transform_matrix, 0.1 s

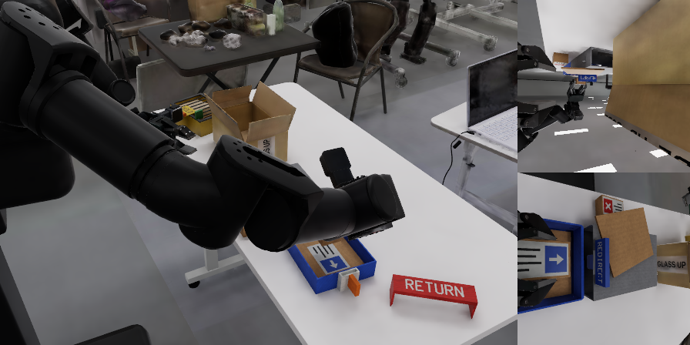R 492 -211 84, 4 63 -77, 100 -6 0, 46. L 328 220 107, 53 -85 0, 1 0 100, 38. Camera 39 -869 761, 34 75 -56, 91 -42 0
right matrix: 0.042 0.998 0.041 0.492 0.771 -0.059 0.634 -0.211 0.635 0.005 -0.772 0.084; gripper: 0.046
left matrix: 0.851 0.005 0.526 0.328 0.526 0.004 -0.851 0.220 -0.006 1.000 0.001 0.107; gripper: 0.038

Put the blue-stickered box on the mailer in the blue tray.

right matrix: 0.043 0.998 0.045 0.496 0.766 -0.062 0.639 -0.216 0.641 0.007 -0.768 0.077; gripper: 0.028
left matrix: 0.850 0.004 0.526 0.328 0.526 0.004 -0.850 0.220 -0.006 1.000 0.001 0.107; gripper: 0.037
